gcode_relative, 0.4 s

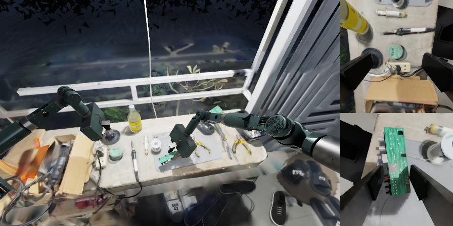R 556 -12 55, -20 43 -88, 91 41 -1, 43. L 587 308 185, 5 -25 -97, -98 -21 0, 80. Base. Camera 107 1 820, 71 0 -71, 0 -100 0

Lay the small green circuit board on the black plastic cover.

T1 G91 G1 X8.7 Y-10.6 Z15.5 A-0.1 B-0.3 C-0.2 S36.4
T2 G91 G1 X0.0 Y0.0 Z0.0 A0.0 B0.0 C0.0 S79.4
